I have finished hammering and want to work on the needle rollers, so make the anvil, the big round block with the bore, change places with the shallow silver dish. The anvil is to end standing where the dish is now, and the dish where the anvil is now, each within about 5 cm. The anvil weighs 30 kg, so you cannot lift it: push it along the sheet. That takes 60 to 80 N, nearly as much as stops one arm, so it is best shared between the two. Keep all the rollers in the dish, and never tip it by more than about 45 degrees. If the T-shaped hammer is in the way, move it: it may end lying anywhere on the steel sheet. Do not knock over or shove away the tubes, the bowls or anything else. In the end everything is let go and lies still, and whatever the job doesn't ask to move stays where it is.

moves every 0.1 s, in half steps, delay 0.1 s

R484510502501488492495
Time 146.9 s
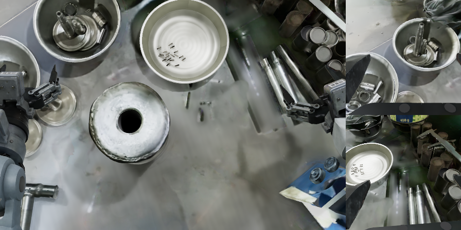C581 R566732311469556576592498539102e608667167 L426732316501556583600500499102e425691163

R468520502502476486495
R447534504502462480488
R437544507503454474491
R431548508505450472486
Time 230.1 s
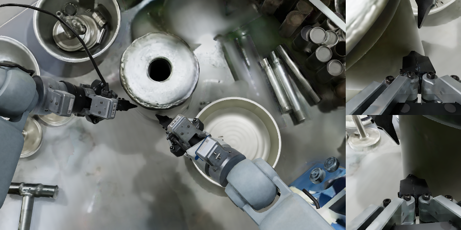C581 R490763293438558553564498577000e591685189 L479760297572569502478526406000e409680211

R533474568510510499500 L536468540509496493500
R541466583512512497500 L545454549509496491500
R547460600514514498500 L552444558511496487500
R551458604516514498500 L556442561514496485500
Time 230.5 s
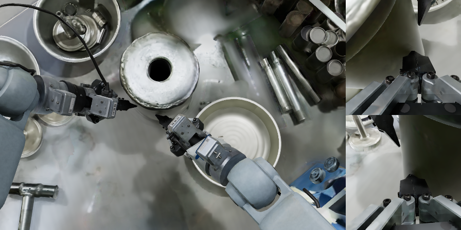C581 R489763293438558553564498577000e591685189 L479761298571570502478525406000e410680211

R554454611517514496500 L559438565514496485500
R554456611517514496500 L559440565514494485500
R554456611516514498500 L559440565514494485500
R552456610516514498500 L557440565514496485500
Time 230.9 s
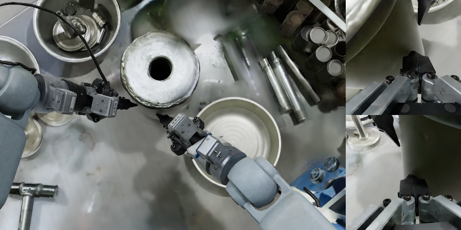C581 R490763294438558553564498577000e591685190 L480761298572570502478525406000e410680212

R552456608516514498500 L557440565513496487500e513492530
R550456608516514498500 L557442565513496487500e513490532
R500500500500500500500 L500500500500500500500
R500500500
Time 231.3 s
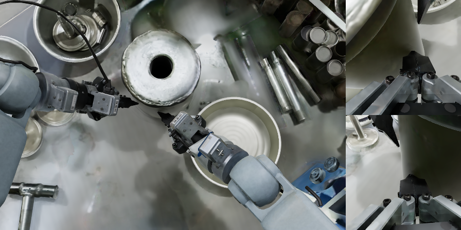C581 R491763294438558553564498577000e591685190 L480761299571570503478526406000e410679213

R504494521 L500494498
R501498508 L500494498
R494500497 L502496500
R492500495
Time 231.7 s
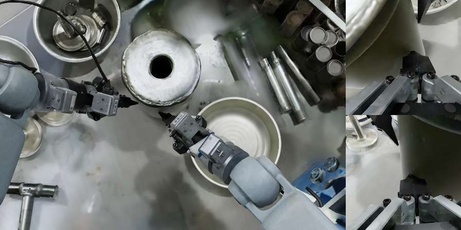C581 R491762295439558554564497577000e591685189 L480760299572569503479526406000e409679213

R494500495
R496500498
R496500498
R499498508502500500500 L509498507502500498500
R502494520504502500500 L516498516502498496500
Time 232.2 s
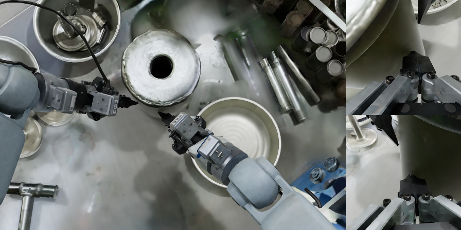C581 R491762295439558554565497576000e591685189 L480760299572569503479527406000e409679213

R510486537506504501500 L525486525505498494500
R520476555508506501500 L536470534507498493500
R529468568510508499500 L544456543509498491500
R537460583514510500500 L552448554511496489500
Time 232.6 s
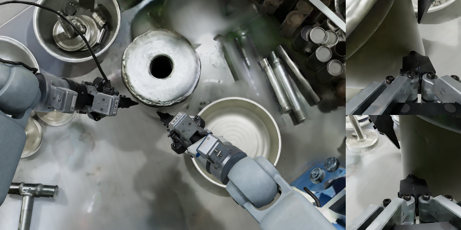C581 R490763295439558554564497576000e591685189 L480761299572570503479526406000e410679213

R538458589514512500500 L556444557513496489500
R542456593514512498500 L560442561513496487500
R542456593514512498500 L560442561514496485500
R542456595516512498500 L559442563514496485500
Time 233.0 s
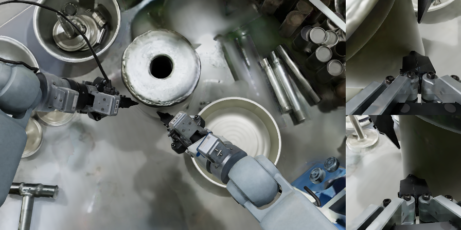C581 R490763295438558553564498577000e591685190 L480761299571570503479526406000e410679213

R542456595516512500500 L559442563514496485500
R542456595516512500500 L559442563513496487500
R544456597514512500500 L561442565511496487500
R543456599514512500500 L563442565511498487500
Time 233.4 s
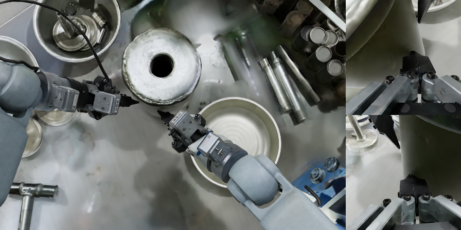C581 R491763296438558553564498577000e591685190 L480761300571570503479526406000e410679213

R545456600514512498500 L563442567513498487500
R547456602516512498500 L565442570514498485500
R547456604516512498500 L566442572514496485500
R549456606516512500500 L568442574511496487500e521486543
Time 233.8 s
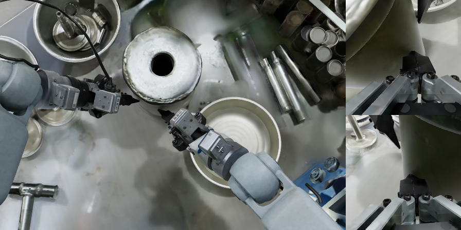C581 R491763297438558553564498577000e591685191 L481761301571570503478526406000e411679214

R537466581514514500500 L554456556511496487500e513490532
R528478557514514498500 L540470541513496487500
R500500500500500500500 L500500500500500500500
R500500500500500500500 L500500500500500500500
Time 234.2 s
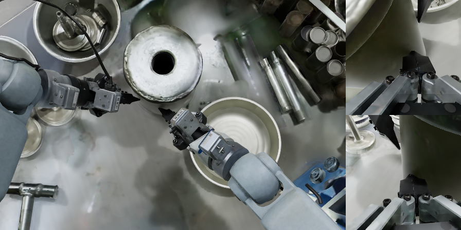C581 R491762297439557554565497576000e591685190 L481761302572569504479527406000e410678216

R508492515 L511488511
R508494515 L511488511
R508496515 L511490511
R509496513 L511490511
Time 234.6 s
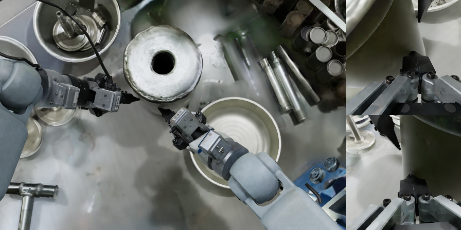C581 R491762297438557554564497577000e591685191 L481761302572570503478527406000e410677216

R513492526 L518488516
R518490536504504498500 L524484523504498496500
R527482551508508499500 L535472532507498493500
R537472568510510499500 L544460541509496491500
R543466583510512497500 L553450550511496489500
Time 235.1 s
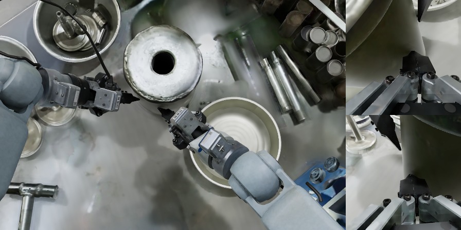C581 R491762297438558553564498577000e591685191 L481762302571570503478526406000e410677216

R550460596512512497500 L562442559513496487500
R553458602515514496500 L564438561514496485500
R556454609517514496500 L569436566514496485500
R556454609516516498500 L567436566514496485500
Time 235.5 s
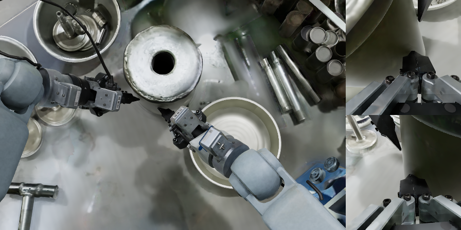C581 R491762297438558552563499577000e591685192 L480761301571571503478526406000e410678216

R500500500500500500500 L500500500500500500500
L500500500500500500500
R507494511 L528482521505498494500
R507494511 L521482512
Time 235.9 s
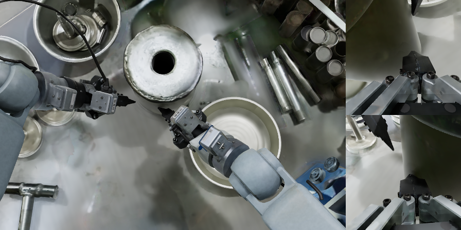C581 R491762297438558552563499577000e591685192 L479762301570571504479526406000e409678215

R507494511 L502494502e496500498
R507494511
R507494511
R512494521504504500500 L509494509502500498500
R519492532506506499500 L516492516504500496500
R527484547508508499500 L527482525507498495500
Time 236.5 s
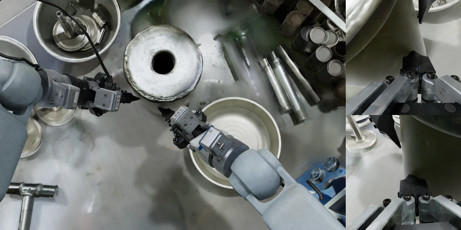C581 R491762297438558552563499577000e591685192 L481760302571570504479527406000e409678215

R535476564510510497500 L536470534507498493500
R542468579514512498500 L546458541509498489500
R500500500500500500500 L500500500500500500500
R500500500 L500500500500500500500
